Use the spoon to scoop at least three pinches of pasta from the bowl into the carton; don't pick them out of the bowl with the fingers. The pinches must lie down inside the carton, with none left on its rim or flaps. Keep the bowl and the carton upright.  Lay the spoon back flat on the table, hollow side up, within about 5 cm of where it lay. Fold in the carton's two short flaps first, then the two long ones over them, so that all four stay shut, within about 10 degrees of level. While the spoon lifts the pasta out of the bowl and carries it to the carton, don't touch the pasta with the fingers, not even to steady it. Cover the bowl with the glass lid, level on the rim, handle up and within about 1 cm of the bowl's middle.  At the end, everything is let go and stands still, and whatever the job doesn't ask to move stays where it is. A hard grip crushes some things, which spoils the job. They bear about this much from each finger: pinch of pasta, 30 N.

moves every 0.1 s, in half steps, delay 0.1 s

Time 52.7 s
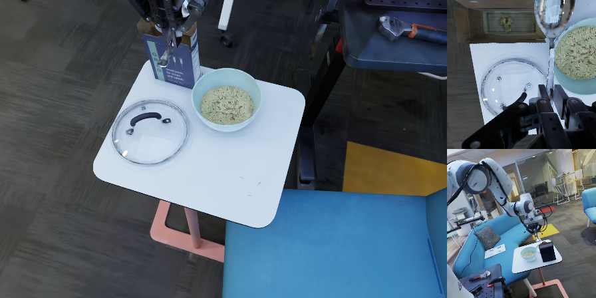C563 R475591350499600501595502469011e551462416

R521506467505452496491
R525508467506444495491
R525508467508442494491
R524508468510442493491
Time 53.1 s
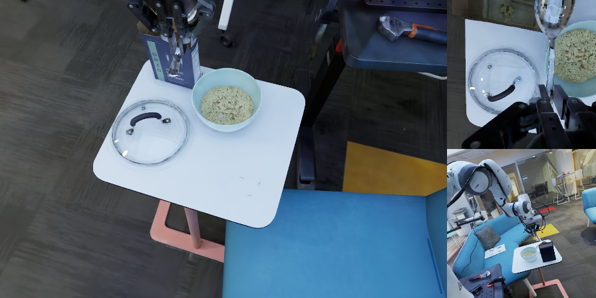C563 R479591345499600502599502489010e551463415

R521508467511440495491
R518508467511440495491
R516510464511440495491
R516512464511440495491
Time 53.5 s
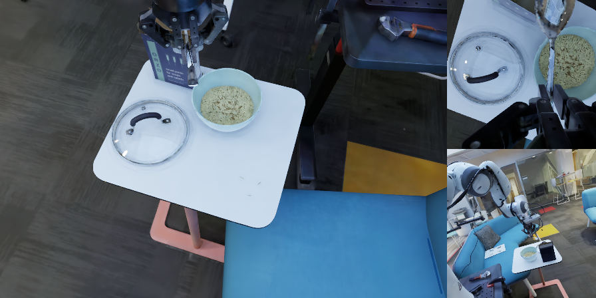C563 R484592341499600506598500518010e551464413

R520516456511442492491
R525522447512442489491
R530528439511442487491
R530532436511442487491
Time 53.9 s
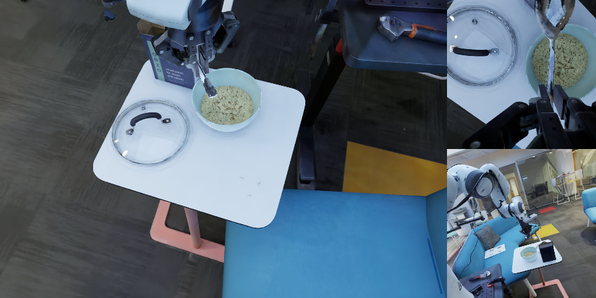C563 R489594335499599510589496545010e550466410

R530536436511442487491
R530536436512442486491
R530536436511442485491
R529536434511442485491
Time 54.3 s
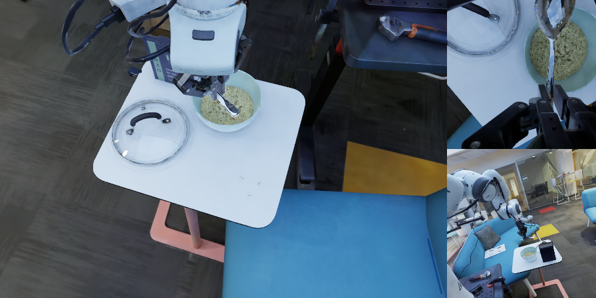C563 R495598327501599515573490568010e548471404

R529538434511442485491e496556434
R528538437512442486491e501556430
R528540437512442486491
R526540441513442488491
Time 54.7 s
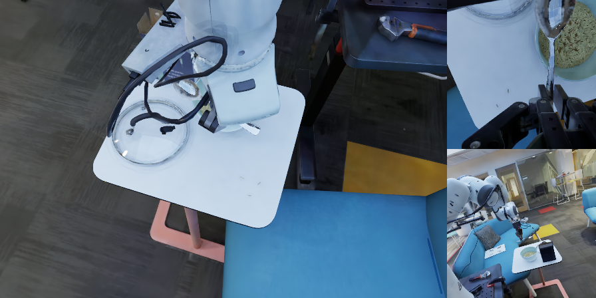C563 R502603318502598519550483585010e548477397

R521546450513442488491
R517550458513442488491
R512564472512442486491
R507574482511442485491
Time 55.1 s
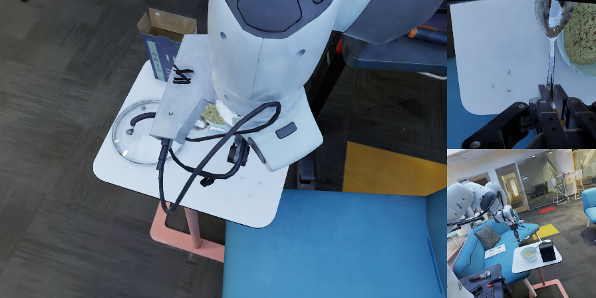C563 R508608310501597524524477594010e548484390

R500588500511442482491
R495598514513444481491
R493600520511456485491
R491592521509470489491
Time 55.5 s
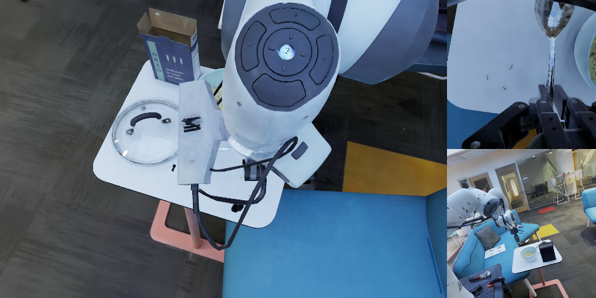C563 R509619311501596528496472596010e548492386

R491574514507480492491
R490560507505488496491
R491550501502490499491
R489536495500492500491
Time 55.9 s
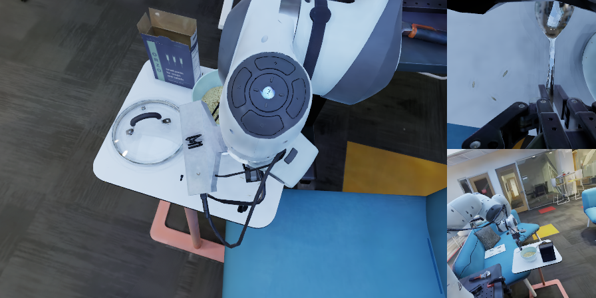C563 R510630315502595531487469594010e546499386

R491534494500492500491
R489532495500494500491
R491534494500494500491
R490530493
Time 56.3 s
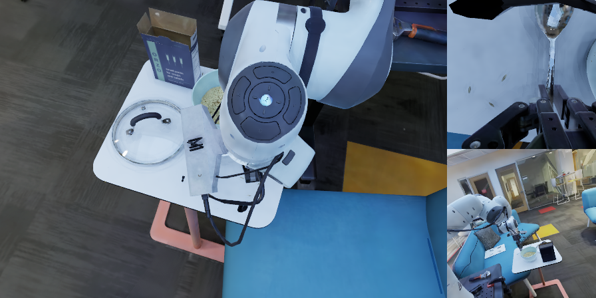C563 R510633316502595531486469594010e546501385

R490530493500494500491
R491528494500494500491
R491530494500494500491
R491532494500494500491
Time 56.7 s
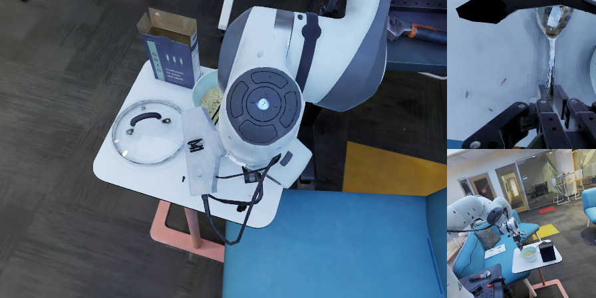C563 R510635317502595531487469594010e546503385

R492528493500494500491
R491522491500494500491
R490518490500494500491
R490514490500494500491
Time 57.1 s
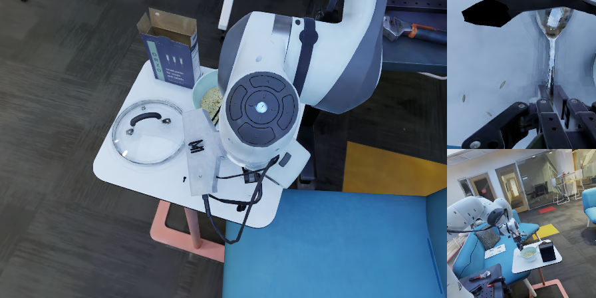C563 R510637318502595531487469594010e546504385

R490514490500494500491
R492514489500492500491
R493514490500492500491
R493514490500494500491
R493514490500494500491
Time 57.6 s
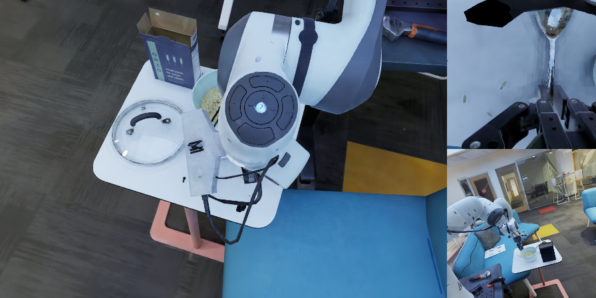C563 R509637318502595531486469594010e546504385

R491514491500494500491
R491514491500494500491
R491514491500494500491
R493514490500494500491
R493514490500494500491
R494514492
R496512491
R495510494
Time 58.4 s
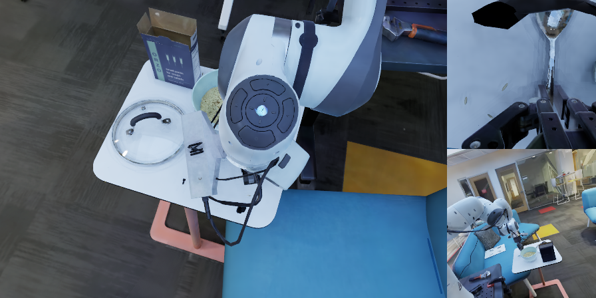C563 R509638317501595531485469594010e546505385

R498508494
R498506494
R499504496
R499504496
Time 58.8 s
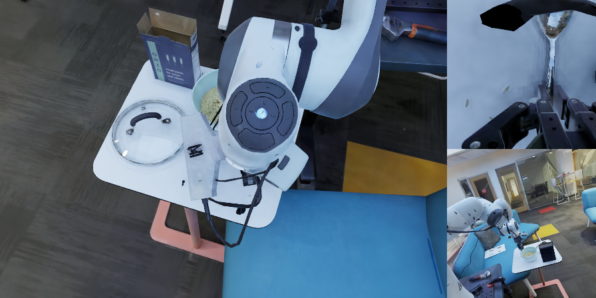C563 R508638317501595531485469594010e547505384

R499504496
R501504494
R502506496
R502506496
R502506496500498500514
R500506497
R500506497500498500511
R502508496
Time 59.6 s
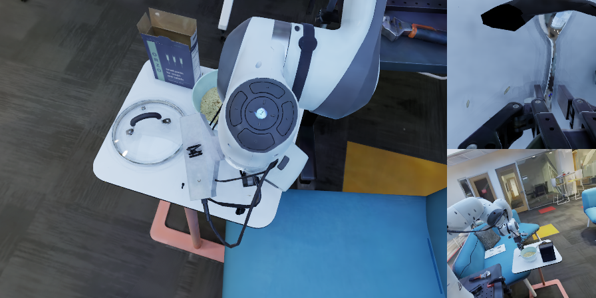C563 R508638317501595531485469594022e547505384

R503484490
R503460483
R500432480499504498500
R499406481500510500500
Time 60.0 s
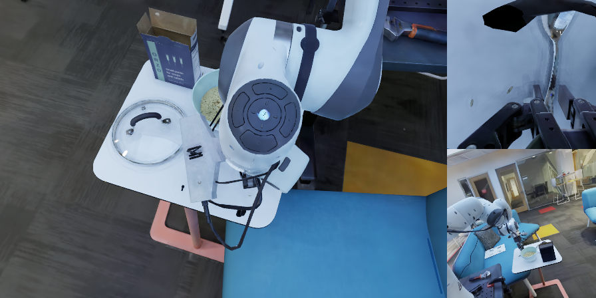C563 R508637315500595531484470594021e547504384

R496404498498526501505
R496412518498540504505
R497426537498552507505
R501434549498556507500
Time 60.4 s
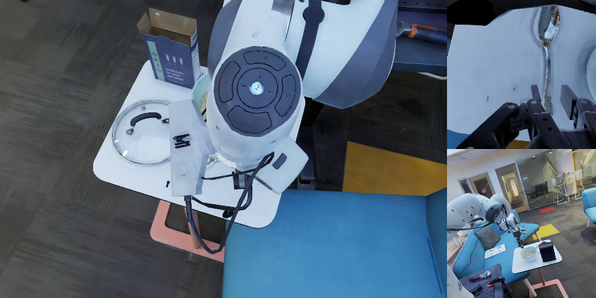C563 R504625312500596527499473596027e547497385

R504438549495558506500
R505438544493558508500
R506438542491558509500
R507438540491558509500
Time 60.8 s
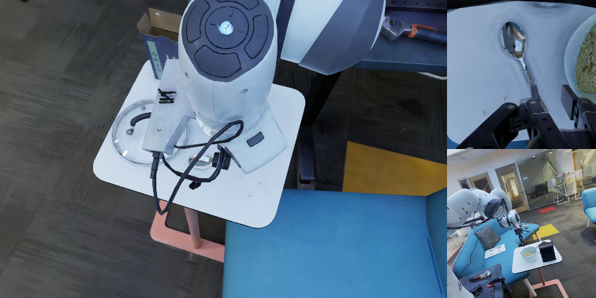C563 R500619317501597524524476594028e546491390

R508436541491558509500
R508436541493558510500
R506438542493558510500
R507440544493558510500
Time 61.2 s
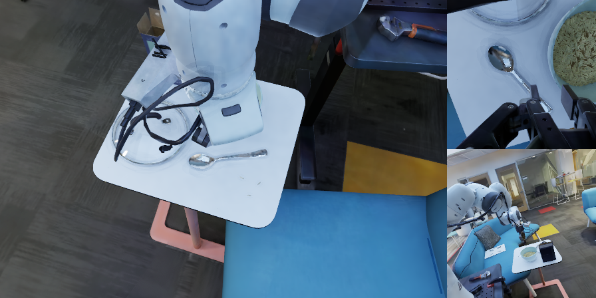C563 R497613320501598519551483585028e546484396

R504446546493558510506
R502450550493558510506
R495452558494558509505e525426534
R490452567493558508500e528428534
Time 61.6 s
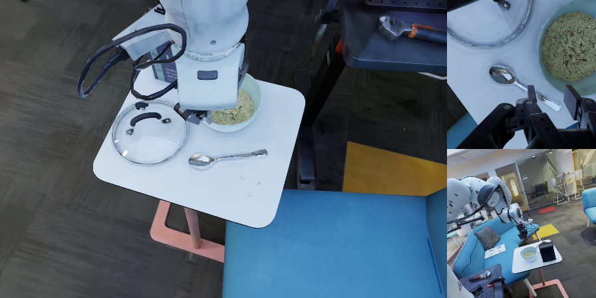C563 R494606324500599514573490568034e546477401

R478456578495556506500
R470460588496554505500
R476468579497544502500
R476476579497542500506
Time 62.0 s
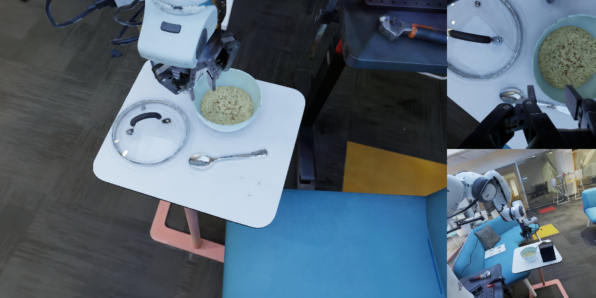C563 R487601333499599510588496547035e548471405

R473482579497544500506
R477486571497540500500
R474486573496542501500
R471486576496544501500
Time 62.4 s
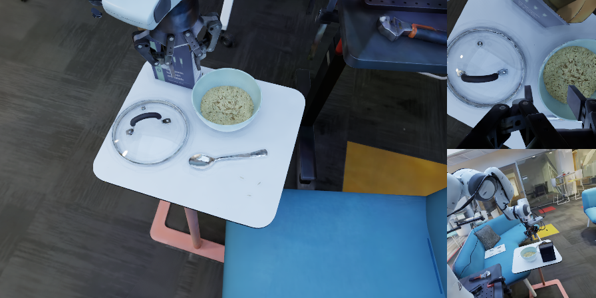C563 R479600343500600508596497529041e548469411

R475486570496540501500
R473484574496542501505
R470484574496544501505
R475484568497540500500
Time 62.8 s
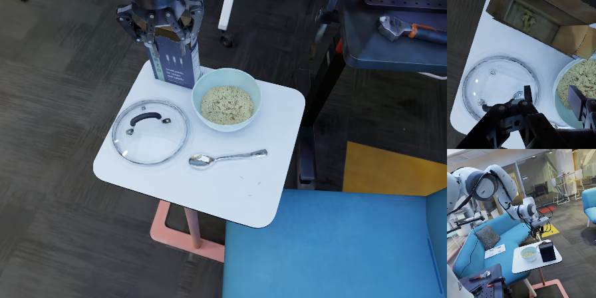C563 R472599353500600505599499510044e547469415

R469484570497542500500
R468486565496542501500
R468486561496540501500
R480488544497530500500
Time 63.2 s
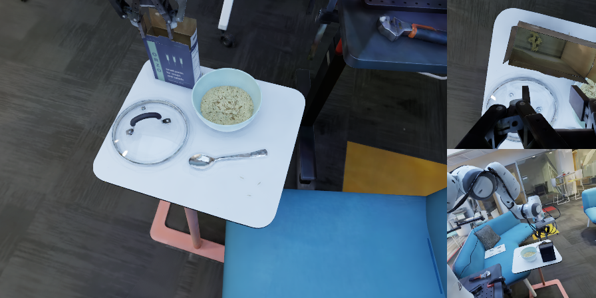C563 R465598363499600503600501492046e547468419

R484488536499526498505
R488490528499524498505
R490490527499522498500
R492492526499520498500
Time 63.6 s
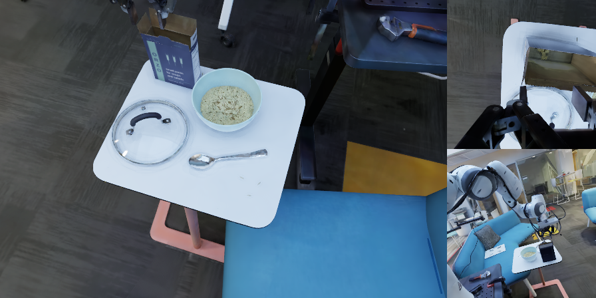C563 R460597369499600502598502479051e547468421

R493494525498518497500
R494494522496518498500
R495494521496516498500
R496496518499516498500
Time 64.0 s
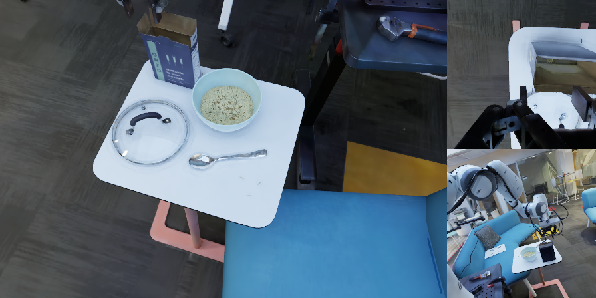C563 R458597372498600501597502474051e547469422

R496498518499516498500
R499498513499512498500
R503498508498510497500
R506498505498508497500
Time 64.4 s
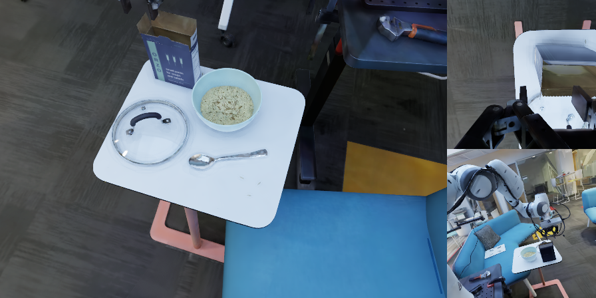C563 R457596375498600501595502470051e547469423

R507498502498508497500
R508500501498506497500
R508500501498506497500
R508500501499506496500
R508500501499506496500
R508500501499506496500
R510500503499506496500
R510500503499506496500
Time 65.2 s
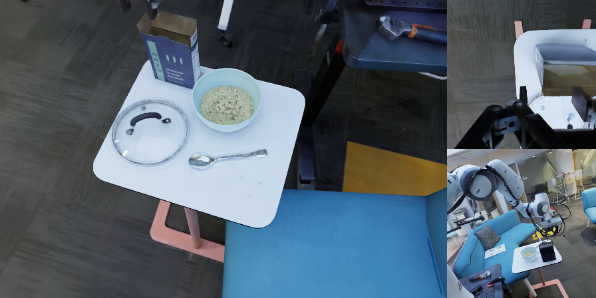C563 R457596375498600500595502470051e547469423

R508500504500506497500
R508500504
R508500504
R508500504
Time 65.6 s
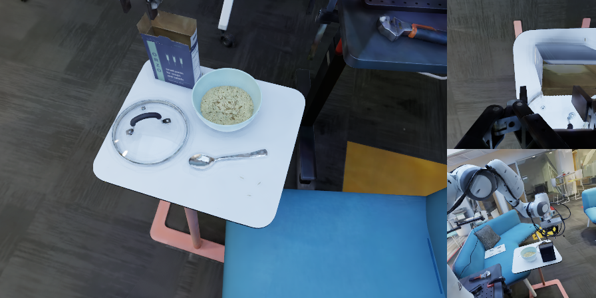C563 R457596374498600500595502469051e547469423

R508500504
R508500504
R508500504
R508500504
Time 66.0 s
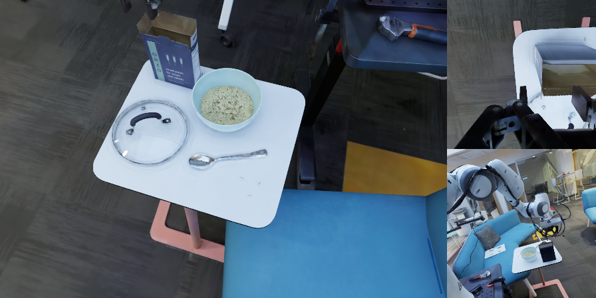C563 R457596375498600500594502467051e547469423

R507500502
R507500502
R507498502
R506498501
R506498501
R506498501
R506498501
R506516501
R504532502
R512540499
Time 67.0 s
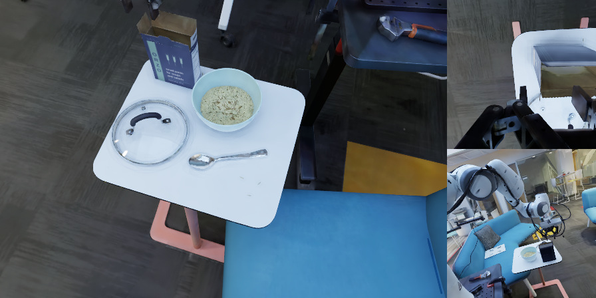C563 R457597375499600500594501467051e547469423

R517544493
R524534485
R526524481
R526518481499496506500
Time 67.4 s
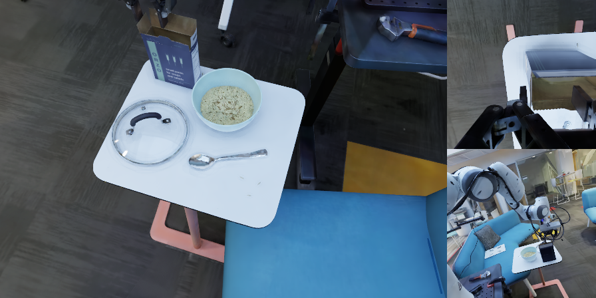C563 R462602375502600501594498466051e546470423

R527514486499496506500
R522518489500496507500
R520520493500498507500
R512524496501498509500
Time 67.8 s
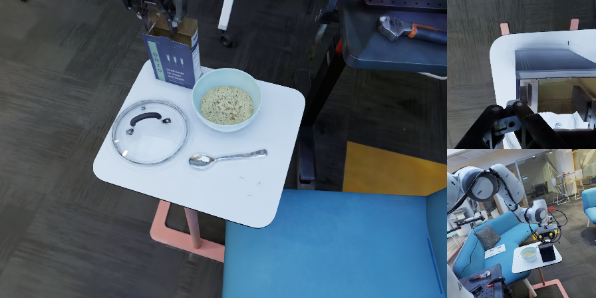C563 R466605372503600500594497466051e546470422

R506530498501498509500
R500534497501496509500
R496538495500496507500
R492532493500496507500
